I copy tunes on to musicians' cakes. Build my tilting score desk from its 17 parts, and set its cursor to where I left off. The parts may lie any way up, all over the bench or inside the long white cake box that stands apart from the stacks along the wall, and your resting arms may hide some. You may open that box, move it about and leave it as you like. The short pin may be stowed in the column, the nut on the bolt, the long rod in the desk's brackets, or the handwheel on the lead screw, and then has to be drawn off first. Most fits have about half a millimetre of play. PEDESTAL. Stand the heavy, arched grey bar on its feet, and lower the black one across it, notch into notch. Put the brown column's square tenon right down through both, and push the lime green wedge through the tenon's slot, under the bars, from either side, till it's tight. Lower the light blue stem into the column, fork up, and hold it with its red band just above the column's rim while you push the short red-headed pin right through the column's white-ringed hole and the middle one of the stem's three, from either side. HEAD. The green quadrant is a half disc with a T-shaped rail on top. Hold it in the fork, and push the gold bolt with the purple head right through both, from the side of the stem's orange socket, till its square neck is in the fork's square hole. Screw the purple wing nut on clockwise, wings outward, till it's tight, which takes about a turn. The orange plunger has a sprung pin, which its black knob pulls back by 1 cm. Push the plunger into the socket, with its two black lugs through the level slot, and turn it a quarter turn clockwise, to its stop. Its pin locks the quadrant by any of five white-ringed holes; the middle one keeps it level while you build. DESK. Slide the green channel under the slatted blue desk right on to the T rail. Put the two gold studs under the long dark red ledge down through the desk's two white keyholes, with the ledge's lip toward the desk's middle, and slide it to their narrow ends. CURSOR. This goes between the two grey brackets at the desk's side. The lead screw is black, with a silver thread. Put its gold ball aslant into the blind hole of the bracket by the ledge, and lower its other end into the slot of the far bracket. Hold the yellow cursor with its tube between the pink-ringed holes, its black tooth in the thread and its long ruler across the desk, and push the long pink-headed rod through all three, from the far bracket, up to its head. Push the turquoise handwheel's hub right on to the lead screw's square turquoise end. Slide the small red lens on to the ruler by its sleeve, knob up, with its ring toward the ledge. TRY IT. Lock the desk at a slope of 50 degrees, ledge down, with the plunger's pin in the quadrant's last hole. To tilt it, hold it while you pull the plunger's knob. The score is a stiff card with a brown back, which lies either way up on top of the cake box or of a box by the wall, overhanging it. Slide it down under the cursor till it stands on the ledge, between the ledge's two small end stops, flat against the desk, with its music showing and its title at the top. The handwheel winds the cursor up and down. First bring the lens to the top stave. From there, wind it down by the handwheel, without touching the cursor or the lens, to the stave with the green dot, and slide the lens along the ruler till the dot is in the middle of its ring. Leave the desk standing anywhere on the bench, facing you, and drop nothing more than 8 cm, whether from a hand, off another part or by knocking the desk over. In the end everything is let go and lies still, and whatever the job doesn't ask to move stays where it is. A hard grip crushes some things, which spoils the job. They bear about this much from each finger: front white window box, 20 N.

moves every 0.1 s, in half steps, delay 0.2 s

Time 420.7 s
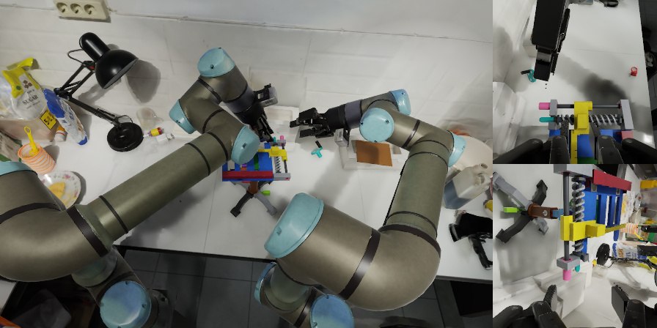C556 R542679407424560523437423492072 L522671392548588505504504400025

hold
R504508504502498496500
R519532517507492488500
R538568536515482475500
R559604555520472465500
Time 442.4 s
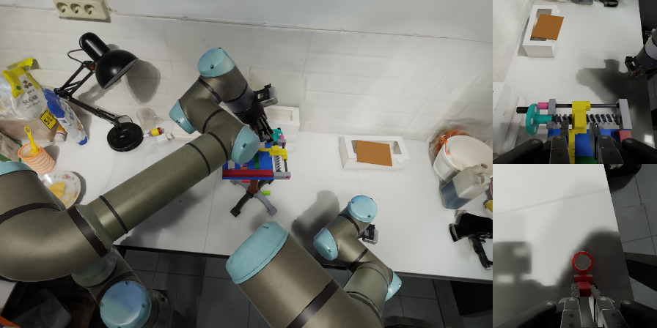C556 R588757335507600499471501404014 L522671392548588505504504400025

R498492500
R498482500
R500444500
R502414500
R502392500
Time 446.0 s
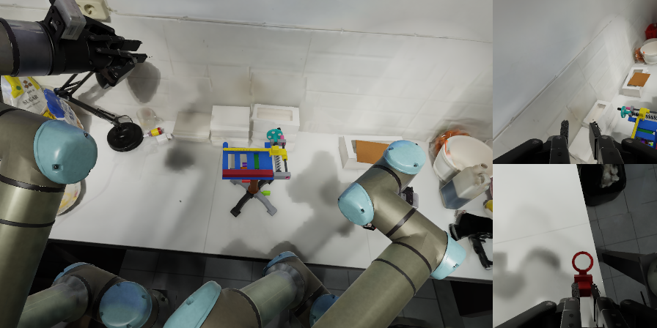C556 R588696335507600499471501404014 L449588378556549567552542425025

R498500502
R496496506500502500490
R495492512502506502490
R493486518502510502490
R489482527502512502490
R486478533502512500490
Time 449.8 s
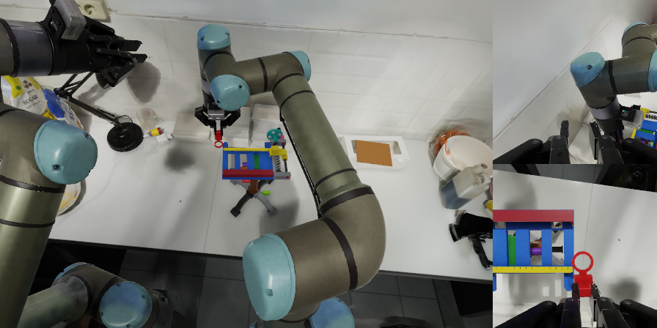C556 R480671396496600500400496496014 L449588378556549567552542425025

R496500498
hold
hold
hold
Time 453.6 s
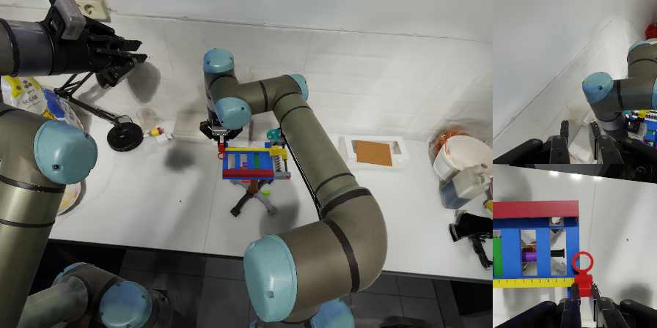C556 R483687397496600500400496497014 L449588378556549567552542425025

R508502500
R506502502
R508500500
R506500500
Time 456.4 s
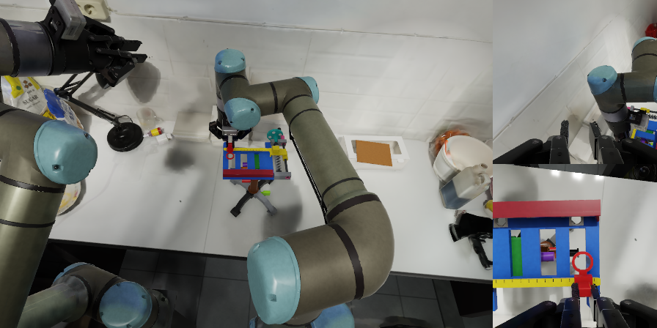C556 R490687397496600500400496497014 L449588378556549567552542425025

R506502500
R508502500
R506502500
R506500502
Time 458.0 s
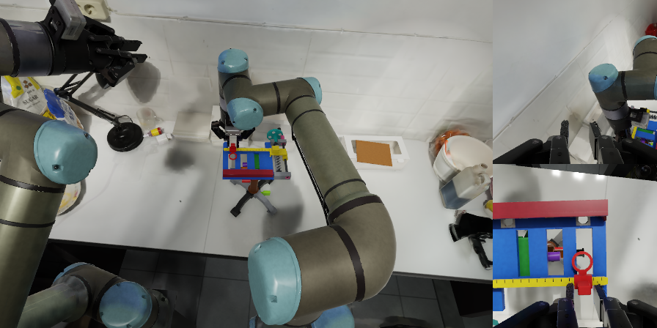C556 R492687397496600500400496497024 L449588378556549567552542425025

R502490500
R500482500
R500470500
R502462500
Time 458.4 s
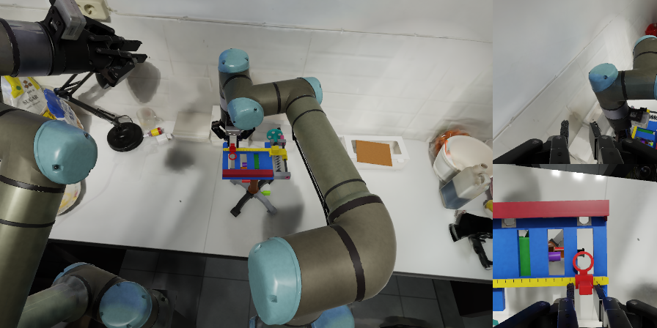C556 R492686397496600500400496498024 L449588378556549567552542425025

R502450500
R502440500
R502436502
R502438502
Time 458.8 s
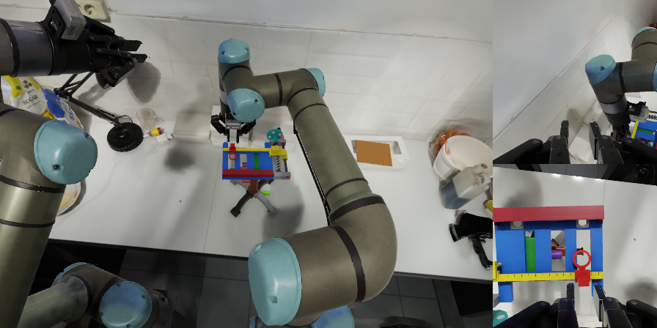C556 R492677397496600500400496498024 L449588378556549567552542425025

R500462502
R500486500
hold
hold
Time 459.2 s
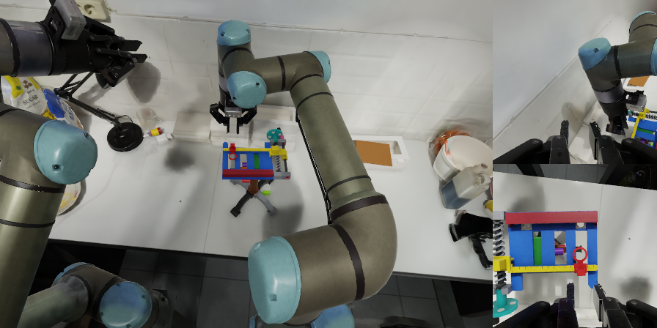C556 R493669397496600500400496498024 L449588378556549567552542425025

L509542528494502504500
L524648585480508509500
L533782639465514514500
L521722601472512509500
L508750580468512508500
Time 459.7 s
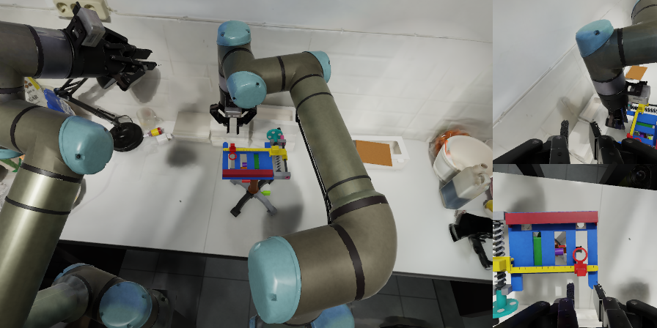C556 R493669397496600500400496498024 L453612391556558559546536419025

L497758552468512504500
L494724542472510503500
L493622510486506499500
L496542502
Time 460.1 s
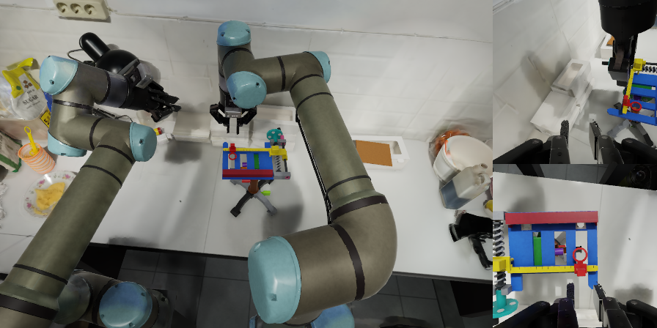C556 R493669397496600500400496497024 L453658403558570541539521410025

L498534502
hold
hold
hold
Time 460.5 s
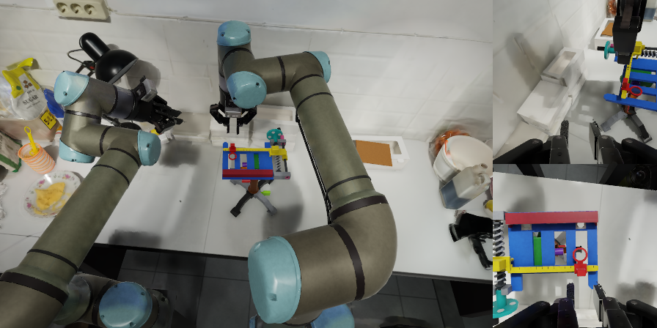C556 R493669397496600500400496497024 L453663403559571539538519410025

L508516502498504498500
L530558503496512494500
L558614497491526484500
L577658484489536477500
L582676460489540471500
L575670436490538468500
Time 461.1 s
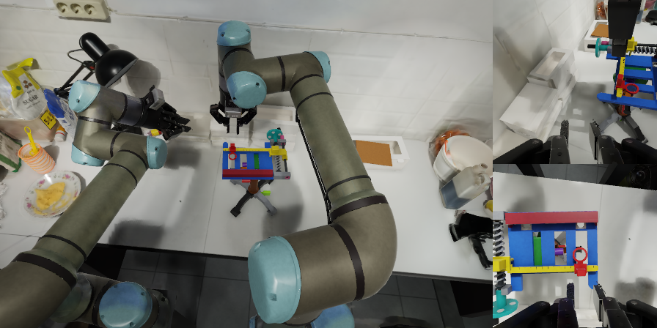C556 R493669397496600500400496497024 L461680403569567528527512404025

L560644423490534468500
L542608426493528470500
L525564445495518480500
L511528473498508490500
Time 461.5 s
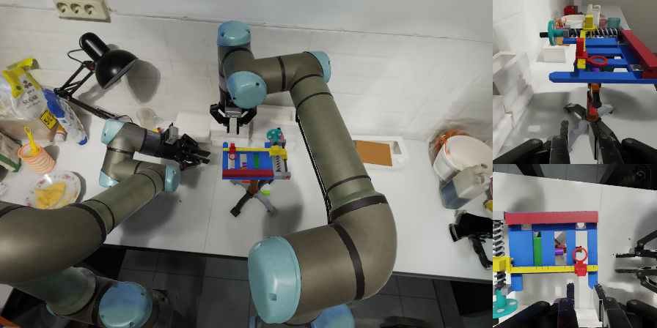C556 R493669397496600500400496497024 L473708391585553507506503400025

L502506492
hold
hold
hold
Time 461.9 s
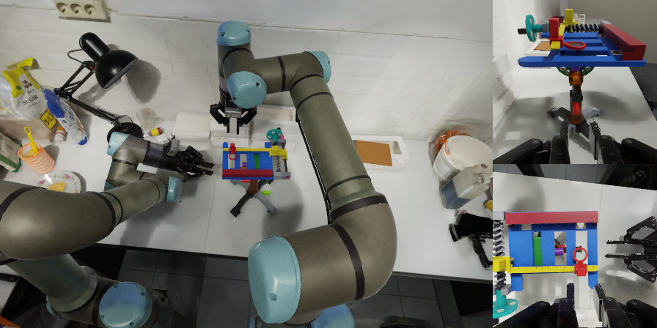C556 R493669397496600500400496497024 L475711387587549503503502400025

hold
L512500499500500500507
L524498501500498502507
L532500500500498502507
L526500501
L524500501
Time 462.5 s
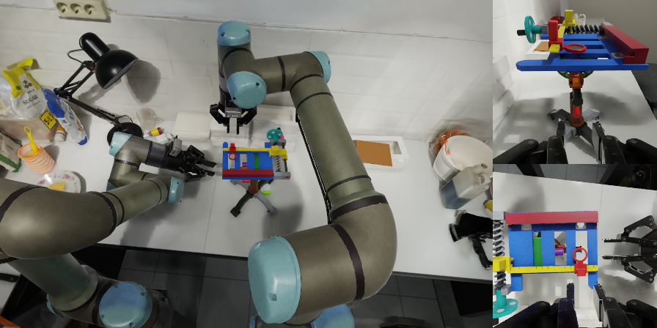C556 R493669397496600500400496497024 L478711387587550504504502400033

L522500501
L524500501
L522500503
L520500503
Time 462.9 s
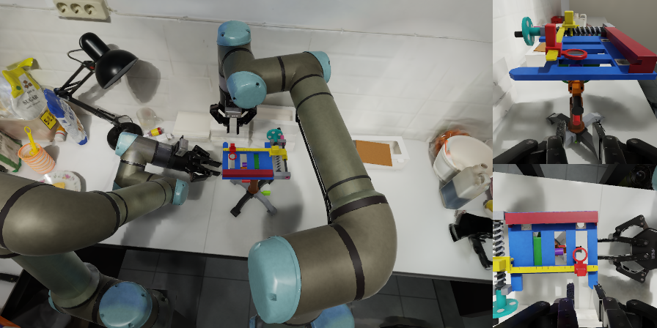C556 R493669397496600500400496497024 L482711387587549504504502400033

L512500501
L510504502
L510506502
L512508501
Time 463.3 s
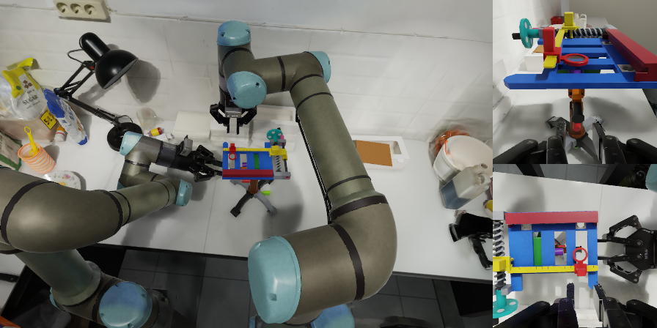C556 R493669397496600500400496497024 L485710388587549504504502400033

L512508501
L510508502
L510508500
L508506500
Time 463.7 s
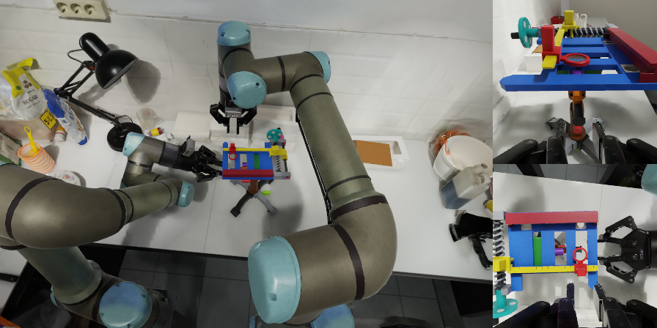C556 R493669397496600500400496497024 L487712388587549504504502400033

L508506500
L506506502
L506506500
L506504500
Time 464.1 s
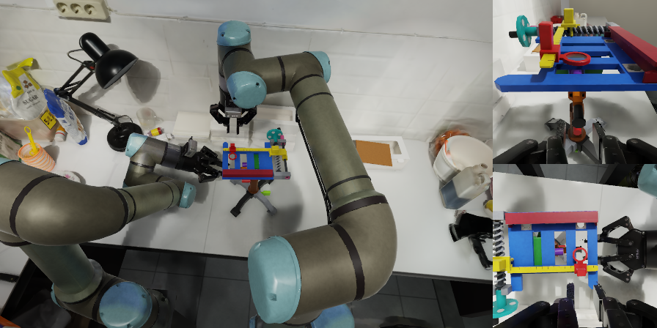C556 R493670397496600500400496497024 L488712388587549504504502400033

L506504500
L506504502
L506506502
L506504502
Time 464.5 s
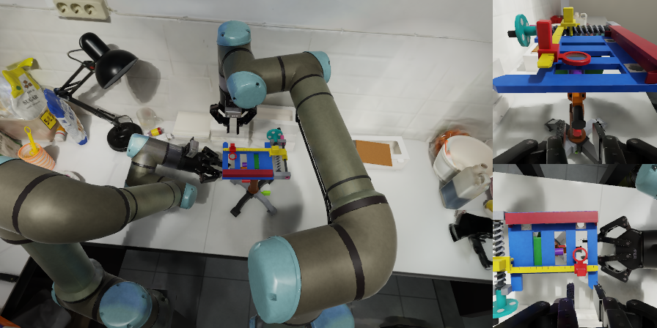C556 R493670397496600500400496497024 L489713388587549504504502400033

L506504502
L504504502
L504504502
L506502502
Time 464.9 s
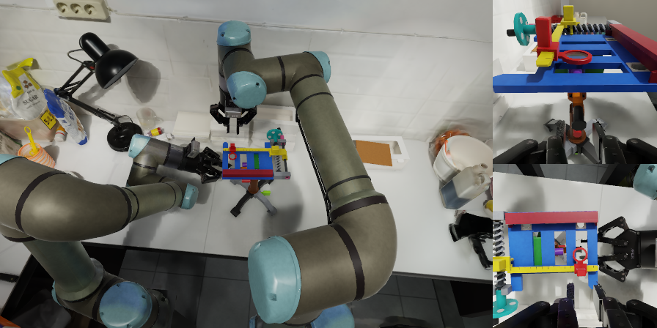C556 R493670397496600500400496497024 L490714388587550504504502400033

L506502500
L504502500
hold
L500502500498500502467
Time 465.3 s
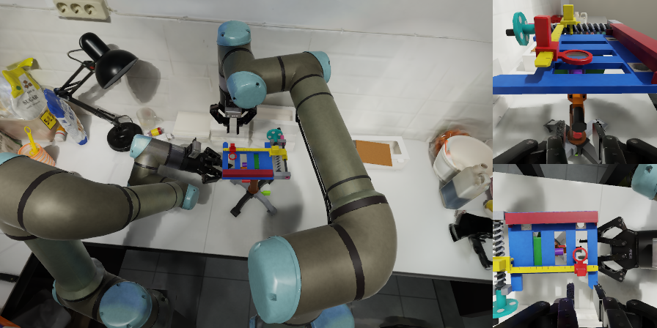C556 R493670397496600500400496497024 L491714388587549504504502400033

L500502500498500502467
L500500502500500500468
L502498502500500500483
L502500500500500500484
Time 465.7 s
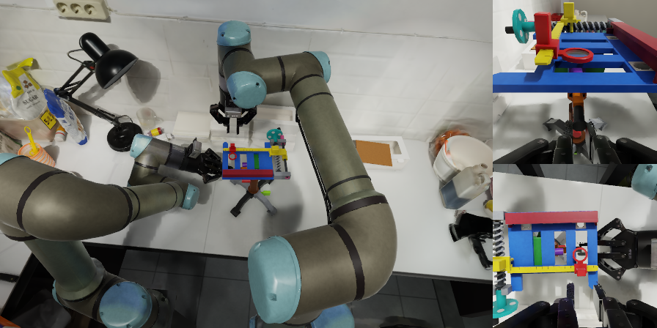C556 R493670397496600500400496497024 L490714388586550504504501400016

L500500500498500500484
hold
hold
hold
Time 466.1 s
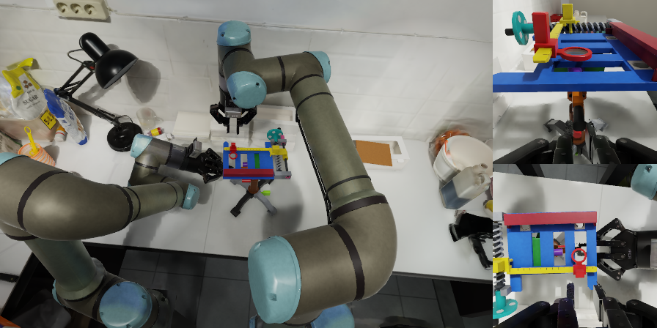C556 R493670397496600500400496497024 L491714388587550504504501400016

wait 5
R520514493
R559544475500498498500
R594570455
R586566454502498498500
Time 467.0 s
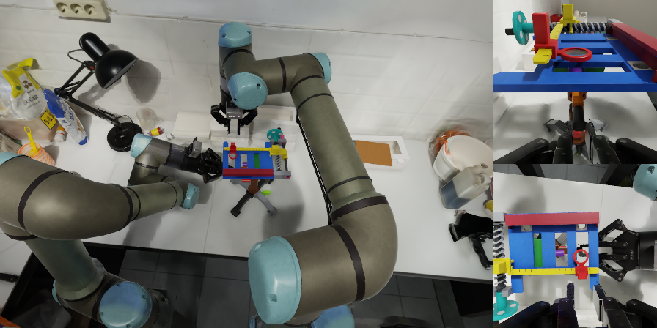C556 R496673396497600499400497497024 L491714388587550504504501400016

R545534474
R512508493
hold
hold
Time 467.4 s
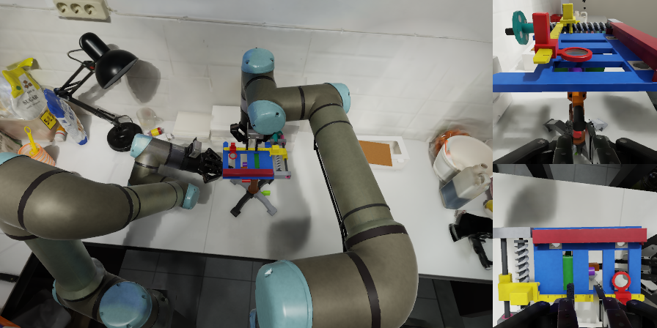C556 R507681390498600500400498496024 L491714388587550504504501400016

hold
R500508494500500500508
R499518488500500502508
R501526482500500502508
R499518488
R502516490
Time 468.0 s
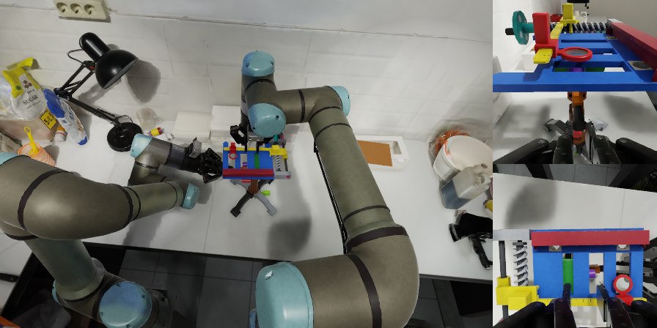C556 R507684388497600500400497496032 L491714388587550504504501400016

R500516490
R499520486
R499518488
R500514490498500502500
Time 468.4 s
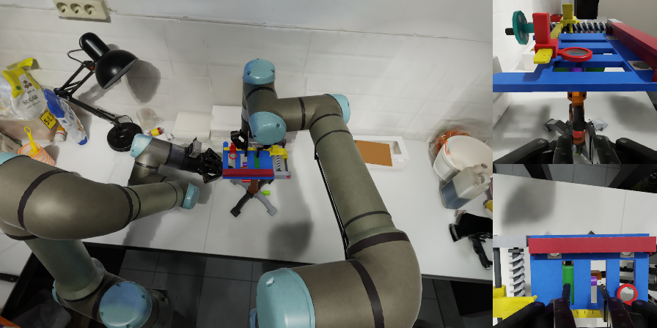C556 R507687386497600500400497497032 L491714388587550504504501400016

R500514494
R500514496
R498514498
R498512500
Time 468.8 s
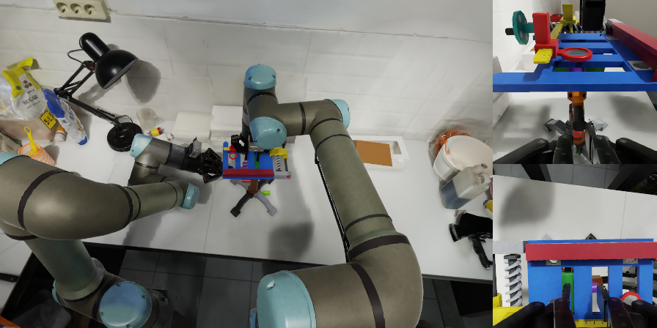C556 R507690385496600499400496497032 L491714388587550504504501400016

R498510500
R498512498
R498510498
R498510500
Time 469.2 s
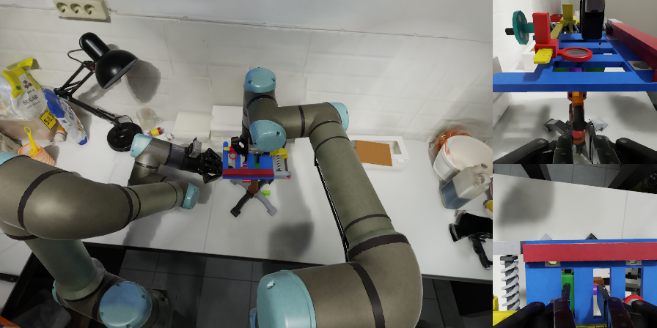C556 R507692385496600499400496497032 L491714388587550504504501400016

R498508500
R498508500
R498508498
R498508498
